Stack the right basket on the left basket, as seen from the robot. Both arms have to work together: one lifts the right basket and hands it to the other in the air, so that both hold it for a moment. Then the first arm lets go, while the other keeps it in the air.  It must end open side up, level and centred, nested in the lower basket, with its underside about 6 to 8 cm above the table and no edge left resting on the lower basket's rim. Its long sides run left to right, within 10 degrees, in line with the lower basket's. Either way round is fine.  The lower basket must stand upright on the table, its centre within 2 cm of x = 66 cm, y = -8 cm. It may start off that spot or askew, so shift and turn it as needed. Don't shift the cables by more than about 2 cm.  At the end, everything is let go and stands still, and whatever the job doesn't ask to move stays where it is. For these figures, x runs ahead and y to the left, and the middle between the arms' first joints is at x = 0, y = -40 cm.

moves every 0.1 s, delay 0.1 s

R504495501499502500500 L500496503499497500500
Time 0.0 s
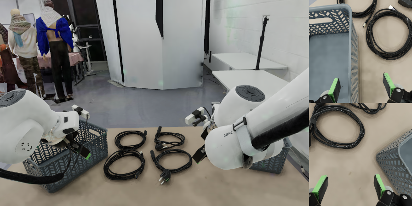C522 R545617405483586548579483558082e587505282 L429614410520585550585510449081e383507284

R509490502498504501500 L500493506498493500500
R516481504496506501500 L500486511496489500500
R520477505495508502500 L499483513495485499500
R524475506494509502500 L499483515495485500500
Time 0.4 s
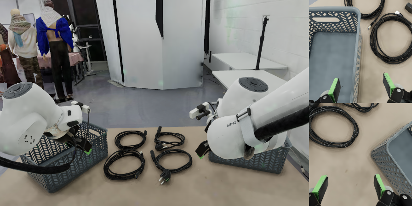C522 R550612407485587546584487553082e588506279 L428610413515586548591507460081e385507283

R526477506493510502500 L499486515495485500500
R518485504495507501500 L500491511497490500500
R519487505495507501475 L499491513497490500500
R524488506495509502475 L499491513496486499500
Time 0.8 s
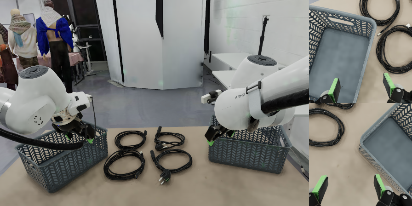C522 R559604409488591541590493543080e590506276 L428605418507589545597504477081e388507286

R523488506496507501477 L500491513496490500500
R521491506495506501487 L501492514496490500475
R524495506494508502500 L499494514496486499475
R525493508496507501500 L499493513497490501477
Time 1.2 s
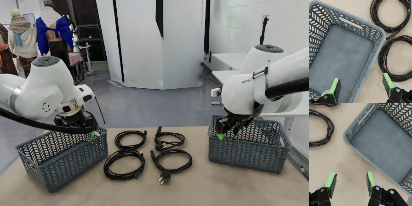C522 R569600411491593535595497532055e590506276 L427602423501591540600502495075e389507291

R523495508496507501500 L501493514497490501485
R525499507495508502500 L499495514496486499494
R527499508495507501500 L499495515497490500500
R525499508495507501500 L500496516496490500500
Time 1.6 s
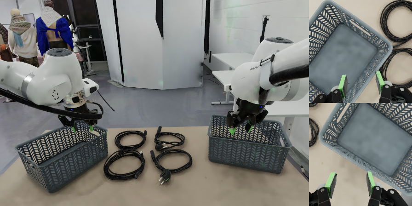C522 R581598415492595530598501521056e590506281 L427599429494593535599501512056e390508299

R524500507495508502500 L499497515496486499500
R526499508496506502500 L500496515497490500500
R526500508495506502500 L500497517497490500500
R525500508495508502500 L500499516496487499500
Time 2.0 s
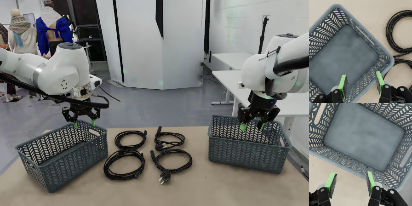C522 R591598418493597525599505510056e590505287 L427599435490595529596501528056e391511308

R525499508496507501500 L500497516496490500500
R525500508496507501500 L501499518496490500500
R525500508494508502500 L500499517496486500500
R526499508495506502500 L499498516497489500500
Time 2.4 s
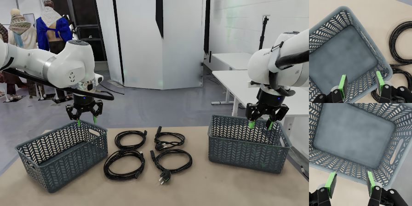C522 R604598421494598518600507496056e591506294 L426599443487597521588502547056e392515319

R526499509496506502500 L500499517496490500500
R525499508495509502500 L500498517496487499500
R524500506495507501500 L501497517496490500500
R525500509495506502500 L501499517496490500500
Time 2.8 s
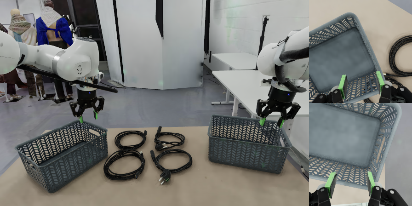C522 R614598424494599513599508486056e592507301 L426599449485598514581504559056e393520329

R522499508496507502500 L500499515496488500500
R526498507496507502500 L500497516497490499500
R519500507497505501500 L501499515497491499500
R513500505497504501500 L501498511497492500500
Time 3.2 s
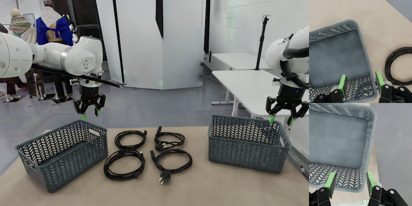C522 R624598426492599508597509476056e594509310 L425599455484599507571506570056e395528339

R512499504497504501500 L501498510497493500500
R511499503498503501500 L502499508498494499500
R507499504499502501500 L500498506499496499500
R504500502 L500497503
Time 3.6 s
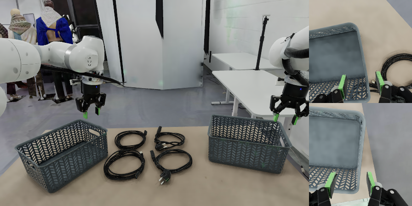C522 R629598428492600505595509471056e595511314 L425599459485599502564508577056e398535346

R505500502499502501500 L501498503499498500500
R505500502 L501500503499496500500
R507500502499502501500 L501500506499496500500
R506500502498502501500 L501499505499497500500
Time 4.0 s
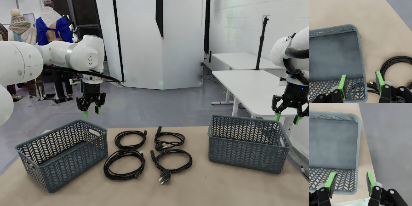C522 R631598429491600504595510469056e596512316 L425599461485599500560509579056e398539348

R504500501 L501498503
R501500502 L501498501
hold
hold
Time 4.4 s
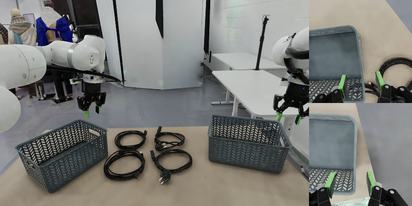C522 R633598429491600503594510468056e596513318 L426599462485599499559510580056e400542350

hold
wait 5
R499511500 L500511497
R499522500500499500500 L500522495
R499529502 L500529495
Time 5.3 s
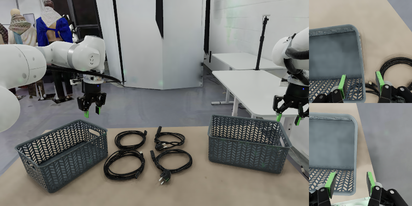C522 R632602429490600502594510468056e596513319 L426603460484599499559510580056e399541350

R498525502 L499525497500499500500
R498518501 L499518498
R499515501 L500515499
R500510502 L500510499
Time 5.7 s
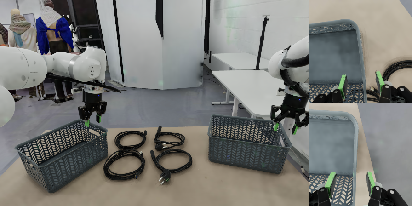C522 R632610429491600502594510468056e596514320 L425611459484599498558511581056e398539348

R499509502501500499476 L499508499501500499476
R498507501501500499476 L499506499501500499476
R498509500501500500479 L499509499500500500478
R500508500500500500489 L500509500500500500487
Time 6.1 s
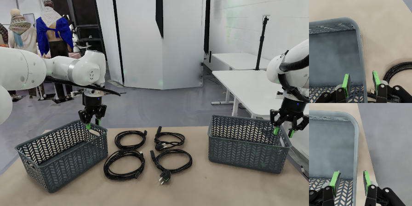C522 R631614429491600503594509468039e596514321 L425614459485599499558510581040e398538348

R500507500 L501508501
R500507501 L500507500
R500505501501500500468 L500505500500499500469
R500504501501500500468 L500503500501499500469
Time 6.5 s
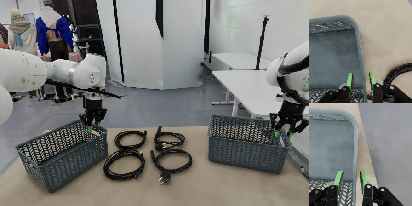C522 R631617429491600503594509468031e596515322 L425617459485599499558510581031e397538348

R500502500500499500471 L500501501501500500470
R500501500500499500480 L500501500500500500479
R500500501500500500489 L500500500500500500488
R500500501500500500495 L500500500500500500495
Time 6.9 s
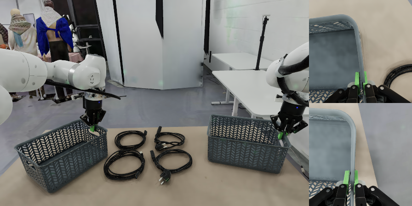C522 R631617429491600503594510469005e596515322 L425617459485599499558510581005e397538348

R500500501500500500495 L501500500500500500495
R500500500500500500495 L501500500500500500495
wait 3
R500489500 L501492499500501500495
R500478500 L503484498500502500495
R498465499 L503485497500505500495
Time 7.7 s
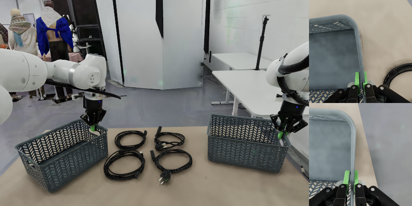C522 R631615430491600503594510468005e596514322 L426616459485599499559510581005e398537348

R496462498 L503492496500508501495
R495464498 L503499497500509501495
R497479499 L502499498500505500495
R487485498500499499495 L501497498500506500495
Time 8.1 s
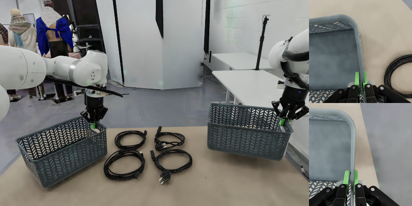C522 R630601430490599503594510469005e595512318 L427613458484599501566510574005e398536346

R476486498500497499495 L501498497500509500495
R467478498500496500495 L503499496500510500495
R481484497 L501499497500506500495
R484492497500499500495 L500500498500506500495
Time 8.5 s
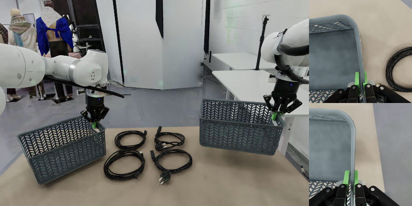C522 R619593429490599503596510473005e593511314 L428612457485599502575510566005e397534345

R475496498500497499495 L501500498500508500495
R462492497500496499495 L502500497500509500495
R475492497 L501499497500507500495
R480494496500498500495 L501500498501507500495
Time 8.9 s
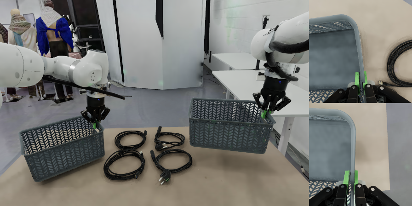C522 R608591428491600502597509477005e591510312 L429612456485599504581510557005e397533344

R475494498500497500495 L501500498501508500495
R462491497500496500495 L502500497500509500495
R475493497 L501499498500507500495
R480494497500498499495 L502500498500507500495
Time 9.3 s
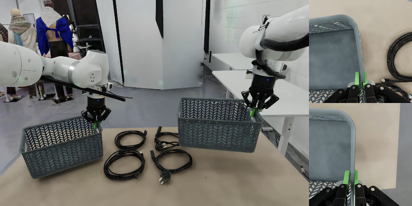C522 R595588428490600502598510481005e589509309 L431612456486599506588510547005e396531342

R475494497500497500495 L503500497500509500495
R463491497500496500495 L504499496500509500495
R476492497 L502499497501506500495
R480493498501498500495 L503500497500506500495
